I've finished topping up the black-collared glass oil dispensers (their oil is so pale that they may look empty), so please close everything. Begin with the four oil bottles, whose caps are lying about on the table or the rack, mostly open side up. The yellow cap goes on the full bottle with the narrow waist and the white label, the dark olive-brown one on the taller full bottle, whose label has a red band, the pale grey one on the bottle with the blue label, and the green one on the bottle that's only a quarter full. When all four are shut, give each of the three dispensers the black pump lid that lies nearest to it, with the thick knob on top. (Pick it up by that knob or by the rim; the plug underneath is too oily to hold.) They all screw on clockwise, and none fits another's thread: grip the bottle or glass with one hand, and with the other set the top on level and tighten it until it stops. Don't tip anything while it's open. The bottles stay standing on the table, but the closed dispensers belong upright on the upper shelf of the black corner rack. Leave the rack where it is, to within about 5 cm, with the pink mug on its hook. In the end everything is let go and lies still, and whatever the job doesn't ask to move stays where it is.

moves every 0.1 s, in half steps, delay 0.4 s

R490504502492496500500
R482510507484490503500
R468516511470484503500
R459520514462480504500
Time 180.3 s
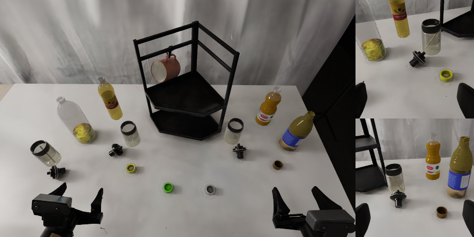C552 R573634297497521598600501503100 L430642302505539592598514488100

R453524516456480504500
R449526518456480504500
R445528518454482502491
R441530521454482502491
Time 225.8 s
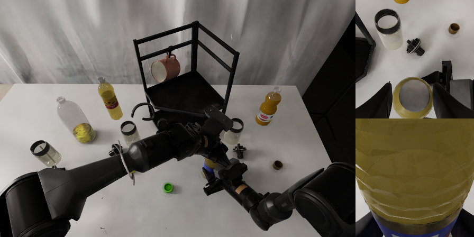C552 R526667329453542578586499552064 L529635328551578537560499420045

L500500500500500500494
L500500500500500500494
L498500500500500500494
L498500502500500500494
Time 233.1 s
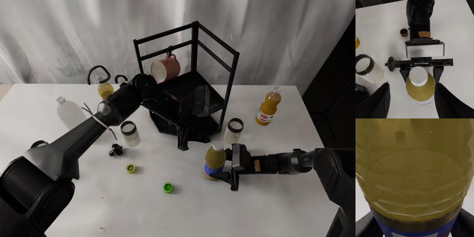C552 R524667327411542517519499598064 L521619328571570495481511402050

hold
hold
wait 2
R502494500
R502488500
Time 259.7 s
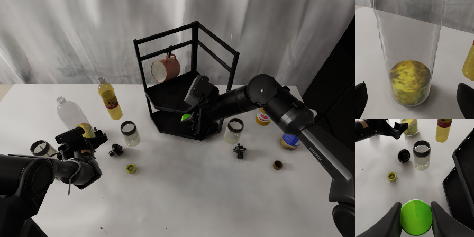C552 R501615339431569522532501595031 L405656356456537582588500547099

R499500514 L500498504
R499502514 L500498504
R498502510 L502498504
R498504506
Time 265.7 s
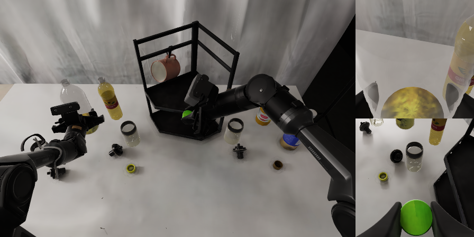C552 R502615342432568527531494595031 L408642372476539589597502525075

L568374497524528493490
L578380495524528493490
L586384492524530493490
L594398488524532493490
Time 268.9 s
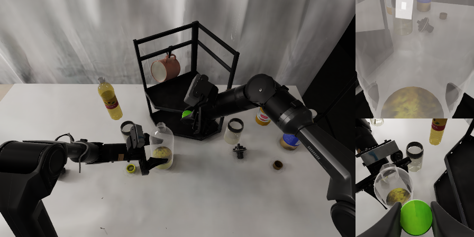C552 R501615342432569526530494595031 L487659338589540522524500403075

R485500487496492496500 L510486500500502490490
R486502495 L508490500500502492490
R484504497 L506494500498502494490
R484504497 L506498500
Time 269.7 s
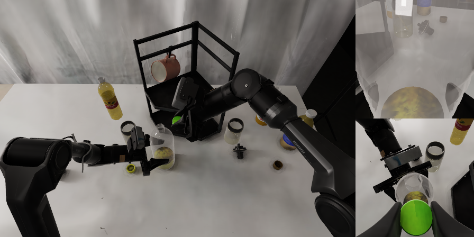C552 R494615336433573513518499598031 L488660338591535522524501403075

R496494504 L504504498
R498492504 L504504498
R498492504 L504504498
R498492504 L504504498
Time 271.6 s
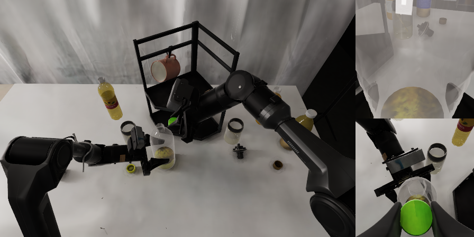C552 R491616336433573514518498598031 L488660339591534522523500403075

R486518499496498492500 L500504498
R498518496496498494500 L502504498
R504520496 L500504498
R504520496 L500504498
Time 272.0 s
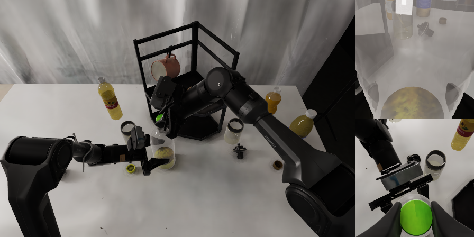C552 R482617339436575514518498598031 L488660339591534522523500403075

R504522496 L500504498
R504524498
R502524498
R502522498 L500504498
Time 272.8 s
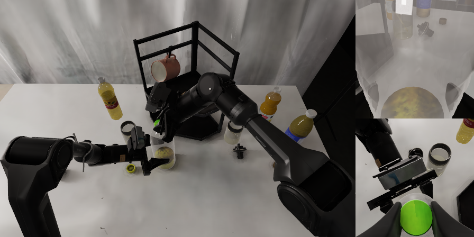C552 R481623339439578511518500598031 L488660339591534522523500403075

R502504500500528502500 L500502502498468502490
R502504502498540502500 L500502502500456502490
R502504502498544502500 L498502502500452502490
R500504502498544502500 L494500504500450502490
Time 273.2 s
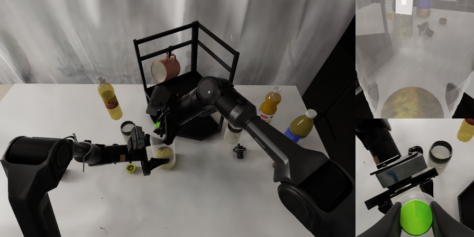C552 R481625339439578512518499598031 L488660339591534522524500403075

R498504500498544502500 L492500502498452502490
R498504498498544502500 L492500502498452502490
R498504498498544502500 L492500500498452500490
R498504496498544502500 L490500500498450500490
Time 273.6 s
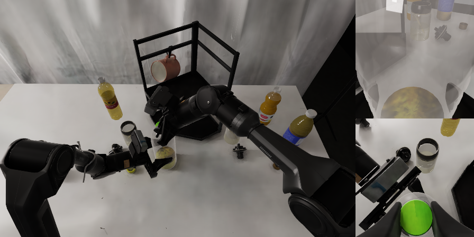C552 R482625340442578525538499592031 L489660340584533542545499411075

R498504494498544500500 L490502498498450500490
R498504494498544502500 L490502496496450500490
R496504494496544502500 L488502497496450500490
R496504492496544502500 L488502497496452500490
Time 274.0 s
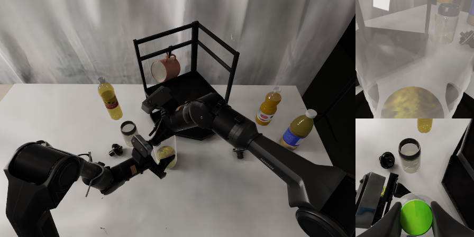C552 R483625341450578539561498580031 L488660342570533563567500426075

R498504494496546504500 L488502497496452498490
R498504494496548504500 L488502499496450496490
R500504496496546502500 L490500500496450496490
R502504496496548502500 L490502502496450496490
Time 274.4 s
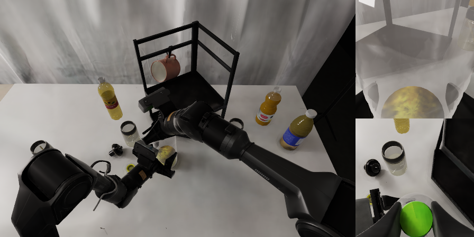C552 R484625342462578550578497563032 L487660342551533580584501446075

R504504496496550504500 L490502502496448496490
R502506494496534504500 L490502502496464496490
R502506492496518502500 L492502502496480496490
R500506490496508500500 L494502502498492496490
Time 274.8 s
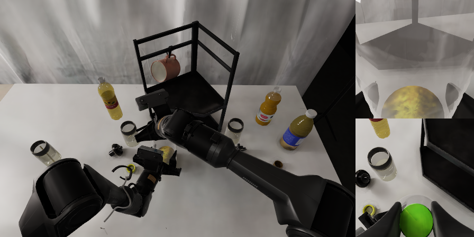C552 R484625342475577558590497543032 L486660342528534590595501470075

R500506490496504500500 L494502504498496496490
R500506490 L494502504498496496490
R500504490 L494502504498496496490
R500504492 L496502504
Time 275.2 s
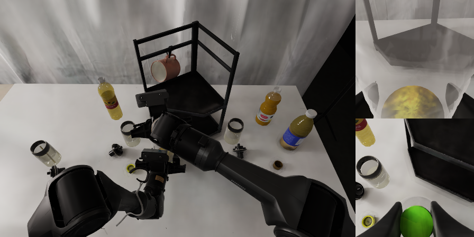C552 R485625342484577562596499527031 L485660342512534593599501487075

R500504492 L496500504
R500504492 L496500504
R498504492 L496500504
R498504494 L496500504
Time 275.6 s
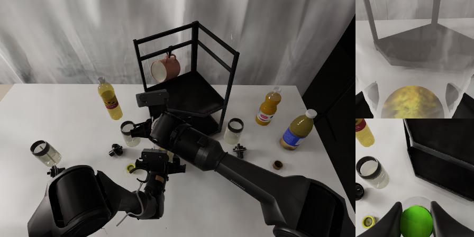C552 R485625342484577562597499526031 L485660342512534593599501487075

R498504494 L496500504
R498502494 L496500504
R498502496 L496500504
R498502496 L496500504
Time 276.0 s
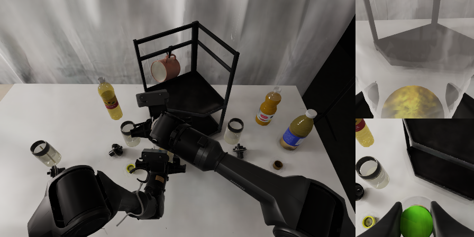C552 R485625342484577562597499525031 L485660342512534593599501487075

R498502496 L496500504
L496500504
L496500504
R498502498500500500528 L496500504
R500502498500500500528 L496500504
R504500506502500500517 L496500504
R513494521 L496500504
R513492523 L496500502
R511490522
R507490516
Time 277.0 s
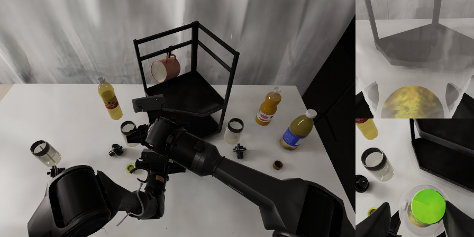C552 R483627338484579559596500527057 L485660342511534593599501488075

R500490508504486500500 L500500502500514498490
R498490502502472500500 L502500502500530498490
R496490498502460500500 L504500498500542500490
R494488494502456500500 L506500494500548500490
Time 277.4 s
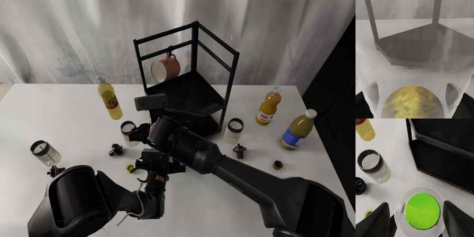C552 R484627340484579560597500525058 L485660342511534593599501488075

R492490492502454500500 L506500490500548502490
R490492492500454500500 L507500488500550502490
R490494492500454502500 L507500486500550502490
R492496492500454502500 L507502482500552502490
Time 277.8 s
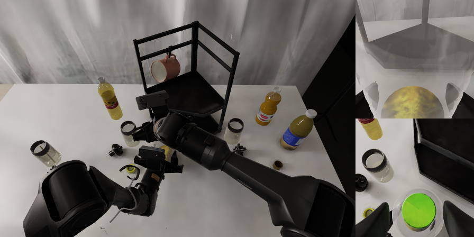C552 R484626341477578558592499539058 L485660344525534591596500473075

R492496492502454502500 L511502479500552502490
R492494492502454502500 L511502477500554502490
R492492492502454502500 L513502475500554502490
R492492490500454502500 L513502475500554502490
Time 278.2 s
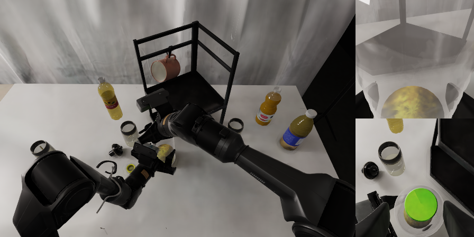C552 R483625341463578550580499560058 L485660344546534582587500451075

R491494488500454502500 L513502475500554502490
R491496488500454500500 L513502475500554502490
R489500488498452500500 L511502475500554502490
R489502488498452500500 L509502476500554502490
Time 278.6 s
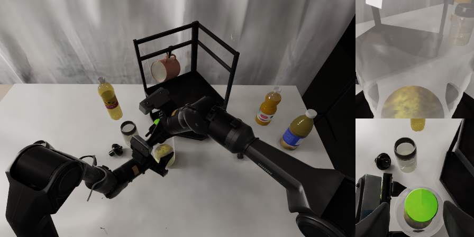C552 R483625341452578540563498578058 L486660344566534567571500430075

R491502486498452500500 L509502474500554502490
R491502484498452500500 L509502472500554500490
R493500486496466500495 L507502474498538500490
R493500488496480502495 L507502474498524500490
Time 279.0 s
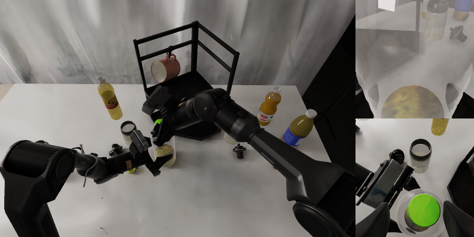C552 R482624340444578528542497591058 L488660343581535547550500413075

R494500490496492502494 L505502476498512500490
R492498492496496502494 L505502478498508498490
R494498492496496502494 L503502480498508498490
R494498492496496502494 L503502480498508498490
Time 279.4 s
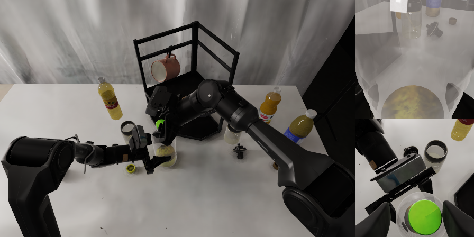C552 R482625339439578516522497598056 L489660341589535528529501404075

R494500492498496502494 L503500482500506498490
R496500494498498502494 L503502486
R496500496500498500494 L504500490
R498500496498500500494 L504498494
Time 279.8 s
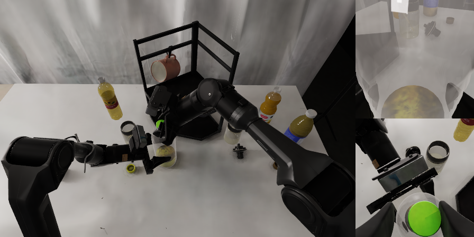C552 R481625339439578514520498598048 L489660341590535526527501404075

R498502496500500500494 L502500496
R500502498500500500494 L502500496
R500502498500500500494
R500500498500500500494
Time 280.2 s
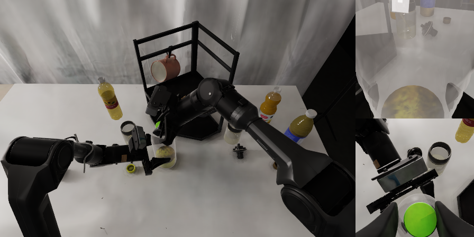C552 R481624339438577513519499598039 L489660340591535525526502403075

R500502498500500500494
R500500498500500500494
R500500498500500500495
R500500498500500500507
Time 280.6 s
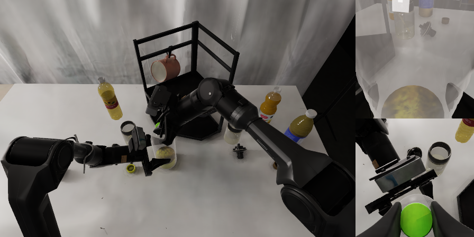C552 R481624339438578513520499598032 L489660339591534524525502403075

R500502500498516500500 L500500504498484500490
R500502502498532500500 L500500506498466500490
R500500504498544500500 L498500508498452500490
R498500508498550502500 L497498514500446500490
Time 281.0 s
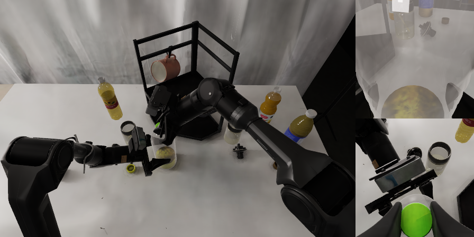C552 R481624339438577513520499598031 L489660339591534524525502403075

R498500510498552502500 L493498518500444500490
R498498510496556504500 L491498522500444500490
R498498508498554504500 L487498523500442500490
R498498506498552504500 L485498523500442500490
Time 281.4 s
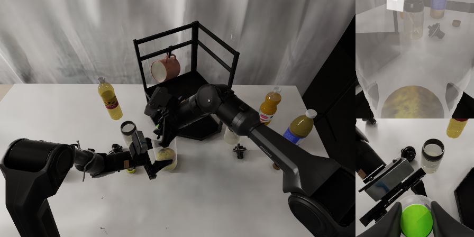C552 R482625338441578522532498595032 L490660338586534538540500408075

R498498506498552504500 L483500523498440500490
R500498504498552504500 L479500525498440500490
R498498498498536504500 L479500523498456500490
R496498496498518502500 L479498525500472500490
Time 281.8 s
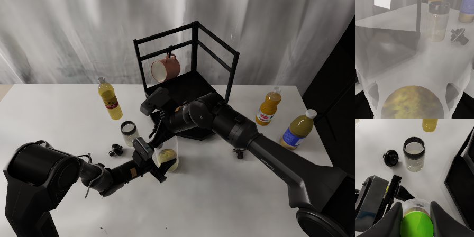C552 R483625340450578537557498582031 L490661338573534559563500423075

R496498494498508502500 L481498523500484500490
R494498494 L483498521500488500490
R494498494 L483498521500488500490
R494498494 L483500521498490500490
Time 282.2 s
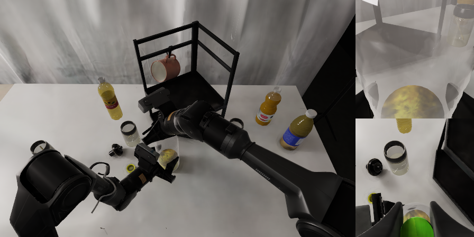C552 R484625341460578549575497566030 L490661339557534575579500439075

R494498494 L481500521498490500490
R494498494 L483500521498490500490
R496498494 L483498521500490500490
R496498494 L483498521500490500490
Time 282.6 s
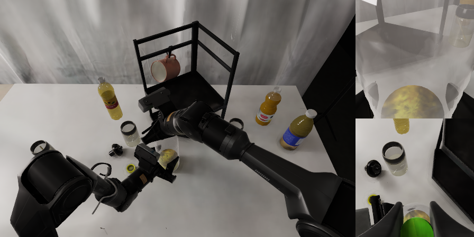C552 R484625341461577549577498564030 L490661339556534575580500440075

R496498494 L483498521500490500490
R496498494 L483498521500490500490
R496498496 L483498521500490500490
R496498496 L483498521500490500490
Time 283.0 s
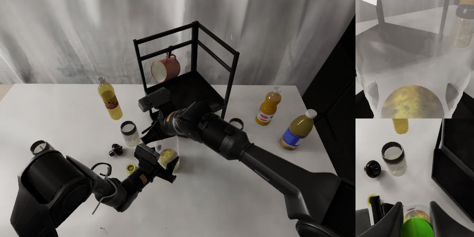C552 R484625341461578550577498563030 L490661339556534576580500440075

R496498496 L483498521500490500490
R496498496 L483498521500490500490
R496498498 L483498521500490500490
R496500498 L483498521500490500490
L483498521500490500490
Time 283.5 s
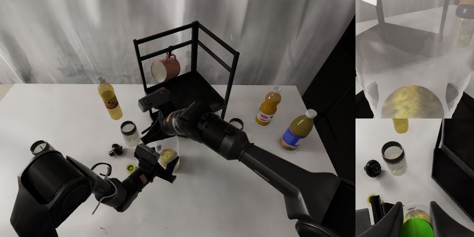C552 R484625341461578549577498563030 L490661339556534576580500440075

L483498521500490500490
R498500500 L485492523500490500490
R500502500498500500500 L483486523500490500490
R500502500498500500524 L485486523500490500490
R502502502500500500524 L485488523500490500490
R506504508500502498512 L485488523502492500490
R515504515 L485490523502492500490
R515504515 L485488523502490498490
R515502515 L485488523504490498490
R515486511 L485488521504492498490
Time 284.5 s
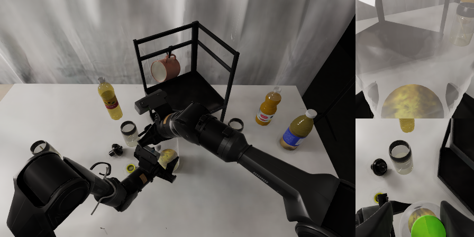C552 R481625339460578548576500565052 L489661338556536575580500441075

R512468507 L489488517504494500490
R516444495 L498490508
R521428487504500502500 L506490502
R529422475506498504500 L508474502506504498490
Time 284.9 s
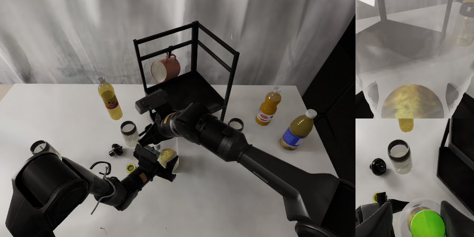C552 R482625339460579548577500564053 L488661340554536576582499443075

R535416468508498506500 L510458504508502496490
R536420460508498506500 L506434504508502496490
R540428456508498504500 L504410504510502496490
R544438452508498504500 L488396503514498493490
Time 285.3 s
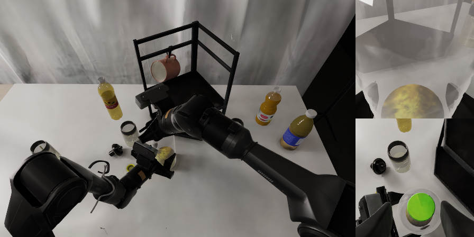C552 R484618337462579547577500563053 L486661341551537578584499445075

R546444452508498504500 L474392505518494491490
R550448452508498504500 L456408504518488491490
R552450454508500504500 L444426498516484493490
R556454453508500504500 L436438497514482493490
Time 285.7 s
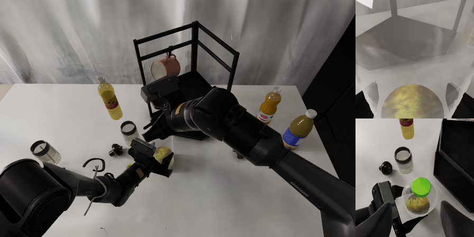C552 R489605330458576549577501564053 L484657341549542577585499447075

R558456451508500504500 L434440495514482493490
R560462449508500504500 L434438497516482495490
R560464449508502506500 L436436497516482495490
R560474447506502504500 L436434499518480497490
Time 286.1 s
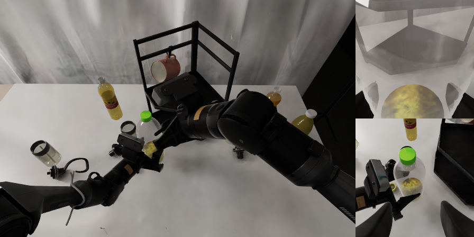C552 R496596321455574550576502565053 L474649341542541581589499455075

R558482447506502504500 L436432501518480497490
R521510475500504498500 L434432503518478497490
R484532505496504494500 L432432507518476497490
R459552524494506490500 L431436513518472499490
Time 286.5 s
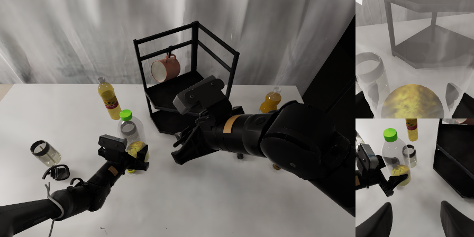C552 R504590311452571552575503566053 L461645339531542586594499467075

R447562532493506486500 L427438517518470499490
R443562533493506488500 L427442525516468501490
R443556533496508492500 L427442535518466501490
R443554533496508494500 L430442547520468503490
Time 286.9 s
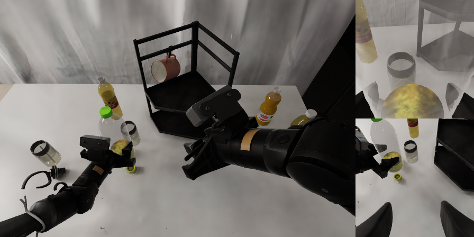C552 R507591306452572551576505565053 L448641339517541589598499481075

R443552533498508494500 L430446555520468503490
R443552535498506494500 L435454563520470505490
R443552533500506494500 L437456567520472505490
R443552533500506496500 L439460569520474507490
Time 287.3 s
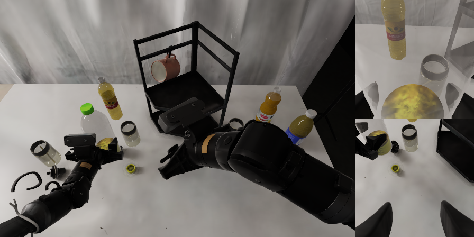C552 R498603309460579546579503562053 L435639341500542591600499500075

R441552533500506496500 L439464569520474507490
R443552533500506496500 L439470569520476507490
R443554533500506496500 L439474567520478507490
R443556531500506498500 L441476565520480507490
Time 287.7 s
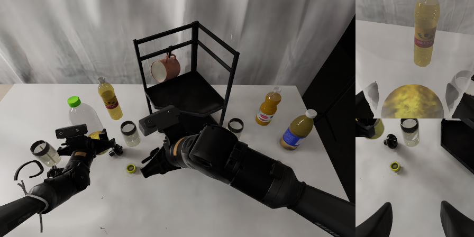C552 R489614312466583544581502558053 L424640348484543589598499518075

R443556531502506498500 L443476565520482507490
R445556530502506498500 L443476565520486507490
R445556530502506500500 L443474567522488509490
R445556530502506500500 L447480564522490509490
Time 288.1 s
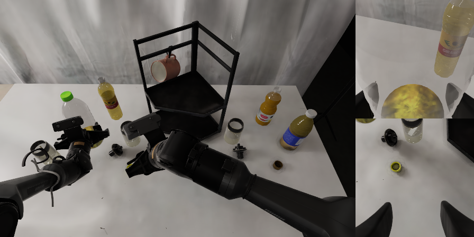C552 R481625315471586542584501555053 L413644356472543586595500531075

R445556530504506500500 L449484562523494511490
R445558530504506500500 L462496552520496509490
R447558528504504500500 L474508545520500509490
R449560528504504502500 L492504534520502509490
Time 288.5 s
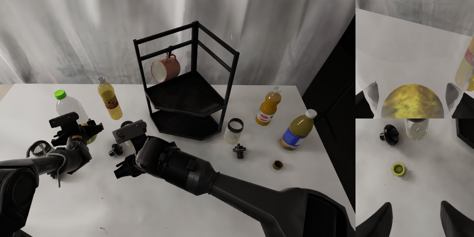C552 R472636318475588541586500551053 L403650364463543582591500541075

R449560530506504502500 L501498530522504509490
R455558530506504504500 L505480528522504509490
R461550528506502504500 L509484522518506507490
R469540525506502504500 L511488518512506505490
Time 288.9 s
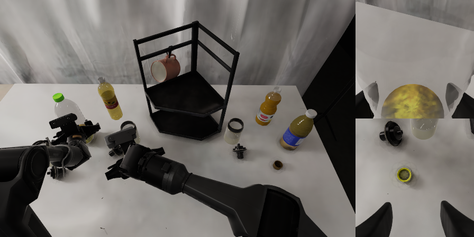C552 R464647321478589540588500548053 L396659368459543580589501545075

R479520521506500504500 L513486515510506504490
R485514519506500504500 L513488513508506504490
R487512519506498504500 L515492513506506504490
R487514521506498504500 L515492513506506504490
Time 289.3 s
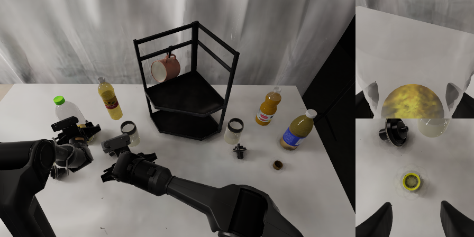C552 R458658323480589541589499545053 L395661370458538582589500546075

R489514521506498502500 L515494511504506504490
R493512520506498502500 L515496511504506504490
R493510520506498502500 L515498511504506504490
R493508522506498502500 L514498509502506502490
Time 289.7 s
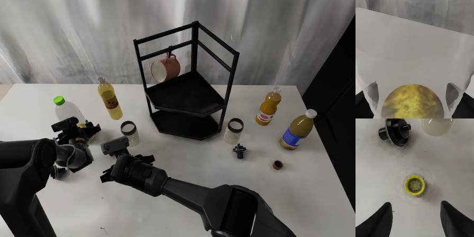C552 R456662324480589541590500545053 L395661370457536583589500546075

R493508520506500502500 L514500509502506502490
R495504520506500502500 L514500509502506502490
R497498518506498504500 L514500509502508502490
R499494518506498504500 L514500509502508502490
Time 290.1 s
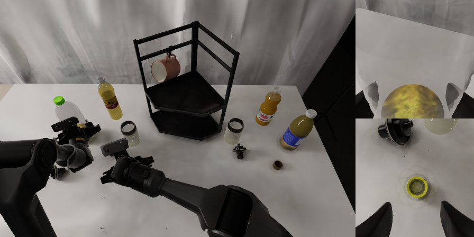C552 R455666325480589541589500545053 L394661370457536583589500546075

R499494516506498504500 L516500509502506502490
R501494514 L514500507
R501494514 L510500506
R503492514 L510500506
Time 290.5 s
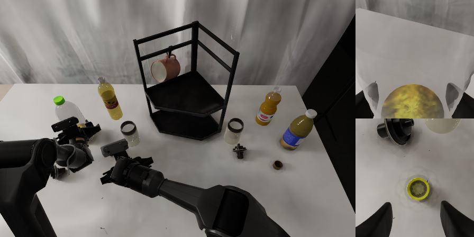C552 R454667325480589541589500545053 L394661371457536583589500546075

R502492510 L508500506
R502494508 L508500504
R500494504 L508500502
L506500502
